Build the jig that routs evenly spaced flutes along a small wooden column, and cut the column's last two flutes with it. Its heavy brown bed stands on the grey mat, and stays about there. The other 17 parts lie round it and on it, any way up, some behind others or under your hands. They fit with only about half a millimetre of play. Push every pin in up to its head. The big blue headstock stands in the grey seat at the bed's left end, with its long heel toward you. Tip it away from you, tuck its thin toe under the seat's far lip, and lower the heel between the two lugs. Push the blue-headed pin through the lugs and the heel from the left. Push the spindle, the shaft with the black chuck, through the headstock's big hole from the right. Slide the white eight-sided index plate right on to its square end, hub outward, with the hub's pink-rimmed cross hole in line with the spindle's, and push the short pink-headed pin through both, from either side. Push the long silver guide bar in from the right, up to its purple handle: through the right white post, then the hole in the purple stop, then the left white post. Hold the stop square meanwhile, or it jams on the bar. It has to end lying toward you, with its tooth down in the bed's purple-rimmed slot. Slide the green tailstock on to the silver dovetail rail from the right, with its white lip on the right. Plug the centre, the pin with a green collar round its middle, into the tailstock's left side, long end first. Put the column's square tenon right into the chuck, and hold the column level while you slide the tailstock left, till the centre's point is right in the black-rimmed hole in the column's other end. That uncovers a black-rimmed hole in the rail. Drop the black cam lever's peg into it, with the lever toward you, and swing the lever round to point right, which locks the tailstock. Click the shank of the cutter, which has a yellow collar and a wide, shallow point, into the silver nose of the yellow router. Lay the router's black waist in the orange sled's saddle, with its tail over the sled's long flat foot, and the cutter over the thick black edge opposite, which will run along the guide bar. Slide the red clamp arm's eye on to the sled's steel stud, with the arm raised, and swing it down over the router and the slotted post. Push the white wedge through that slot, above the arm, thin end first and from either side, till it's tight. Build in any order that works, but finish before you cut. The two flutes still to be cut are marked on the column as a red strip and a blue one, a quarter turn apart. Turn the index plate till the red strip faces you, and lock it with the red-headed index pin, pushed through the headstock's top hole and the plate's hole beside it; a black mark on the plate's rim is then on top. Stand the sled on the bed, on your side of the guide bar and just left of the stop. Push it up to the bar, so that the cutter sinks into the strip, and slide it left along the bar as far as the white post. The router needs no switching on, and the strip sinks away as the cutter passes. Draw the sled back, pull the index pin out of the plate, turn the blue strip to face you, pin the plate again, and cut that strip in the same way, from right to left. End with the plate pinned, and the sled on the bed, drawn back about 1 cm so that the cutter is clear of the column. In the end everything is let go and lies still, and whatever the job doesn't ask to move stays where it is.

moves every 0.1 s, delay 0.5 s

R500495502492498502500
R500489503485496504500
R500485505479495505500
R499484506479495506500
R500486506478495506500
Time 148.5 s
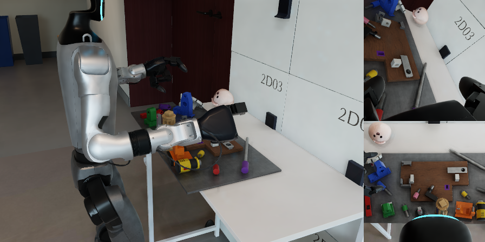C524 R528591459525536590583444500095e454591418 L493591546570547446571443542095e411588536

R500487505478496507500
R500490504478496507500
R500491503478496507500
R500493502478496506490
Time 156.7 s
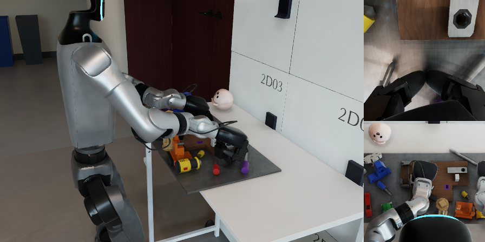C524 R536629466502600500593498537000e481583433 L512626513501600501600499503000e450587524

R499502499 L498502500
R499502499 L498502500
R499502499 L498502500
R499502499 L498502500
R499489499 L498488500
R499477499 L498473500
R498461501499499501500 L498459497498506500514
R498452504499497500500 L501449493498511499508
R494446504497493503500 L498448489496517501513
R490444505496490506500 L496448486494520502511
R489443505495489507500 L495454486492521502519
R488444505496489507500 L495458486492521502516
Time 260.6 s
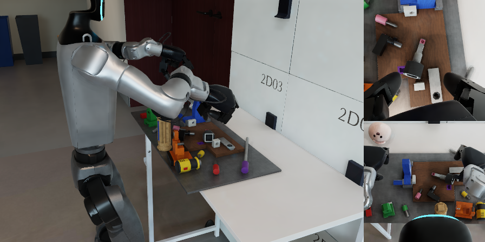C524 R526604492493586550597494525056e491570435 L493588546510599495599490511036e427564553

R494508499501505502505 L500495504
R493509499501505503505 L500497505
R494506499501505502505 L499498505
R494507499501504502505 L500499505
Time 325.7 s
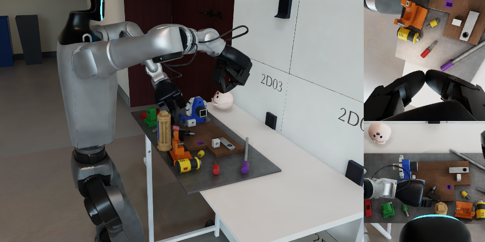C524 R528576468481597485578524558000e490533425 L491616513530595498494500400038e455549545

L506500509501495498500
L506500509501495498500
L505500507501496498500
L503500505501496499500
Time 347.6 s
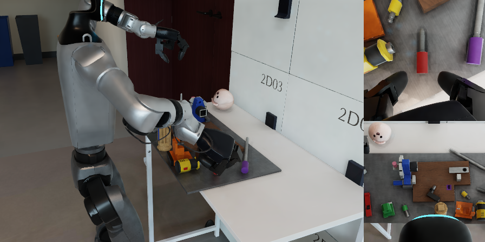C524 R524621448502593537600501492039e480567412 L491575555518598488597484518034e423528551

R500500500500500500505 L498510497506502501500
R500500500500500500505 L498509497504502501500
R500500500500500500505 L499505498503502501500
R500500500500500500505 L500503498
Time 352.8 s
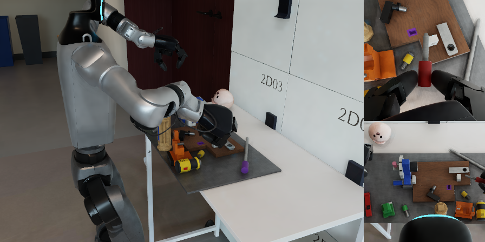C524 R523606468497582557599497510015e483565414 L490582554516599501598484513035e426530552

R501497532515490496490
R501497527512492497490
R502499528512491497490
R502500533514490497490
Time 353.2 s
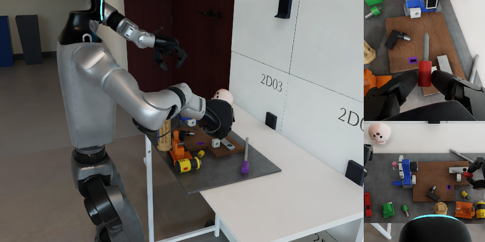C524 R524603480490569571597492521015e484569417 L490582554516599501598484513035e426530552

R501500527513492497490
R501502524512492497490
R501504524512492497490
R500506528512491497490
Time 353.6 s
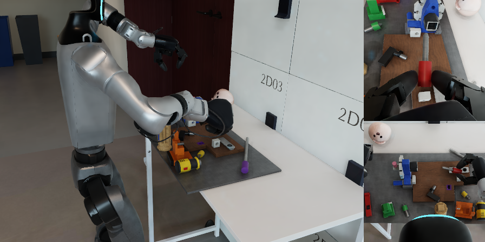C524 R524604489485560579595485529015e484573422 L490582554516599501598484513035e426530552

R502502516508495497490
R502501513506495498490
R501502513506495499490
R499502516507495499490
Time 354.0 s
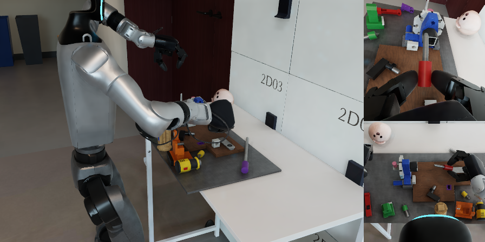C524 R523605500477547585591478536015e484577427 L490582554516599501598484513035e426530552

R500502512506496498490
R499500511506497499490
R499500511505497499490
R499500511505497499490
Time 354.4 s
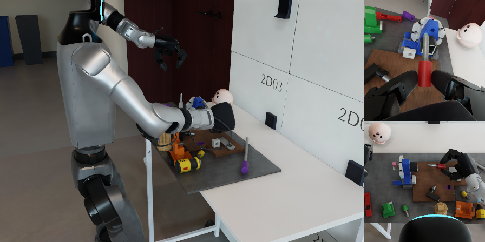C524 R524607504474542587588474539015e484580433 L490582554516599501598484513035e426530552

R500499511505497499490
R500499509504497499490
R500497506503498499490
R500496504
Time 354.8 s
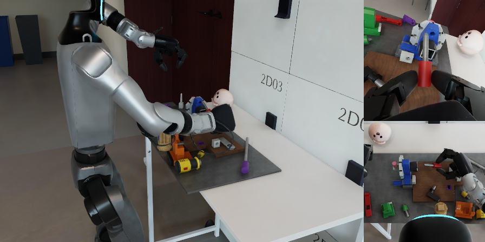C524 R524609508471537588586471541015e484582439 L490582554516599501598484513035e426530552

R499495504
R499495504
R499494504
R499494504
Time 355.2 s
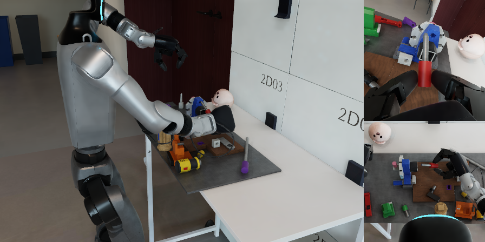C524 R524610510469535588585469543015e483583443 L490582554516599501598484513035e426530552

R499495504
R500497502
R500498501
hold
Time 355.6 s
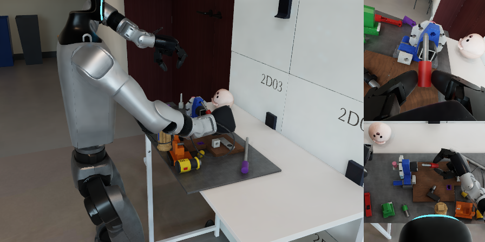C524 R524610510468535588585468543015e483582444 L490582554516599501598484513035e426530552

hold
hold
R500499502494502499490
R500497503488504497490
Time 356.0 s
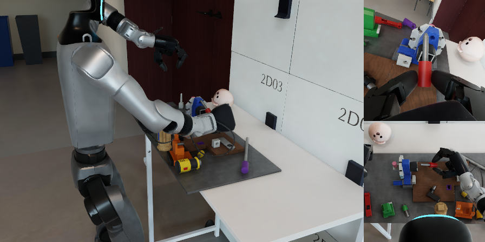C524 R524609511468534588584467543015e484582444 L490582554516599501598484513035e426530552

R498497504482505495490
R496499504481505494490
R497501503486503495490
R498502500493501497490
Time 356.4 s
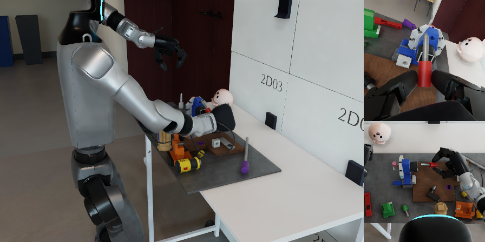C524 R524609511469534589585468542015e484582443 L490582554516599501598484513035e426530552

R500503499497501498490
hold
R501502498
hold
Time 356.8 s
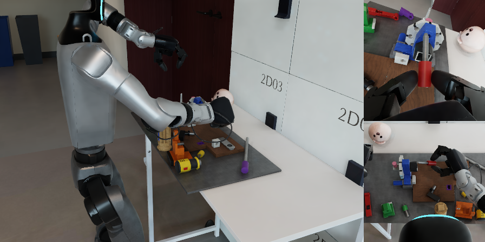C524 R524607513475549583585471543015e486580441 L490582554516599501598484513035e426530552

hold
hold
hold
hold
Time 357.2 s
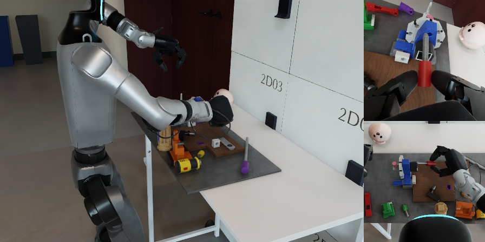C524 R524607513477553582586471543015e486579441 L490582554516599501598484513035e426530552

hold
hold
R500499501494502498490
R500497503487503496490
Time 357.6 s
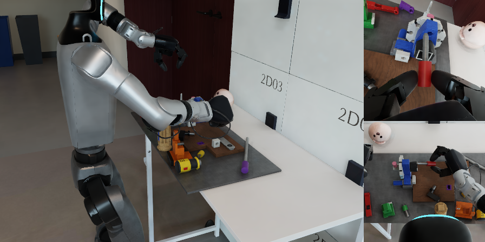C524 R524608513477553581585471543015e486579441 L490582554516599501598484513035e426530552

R499496504483505495490
R499496504482506495490
R499498503481506495490
R499497503481506495490
R499499504484505495490
R498501505488504496490
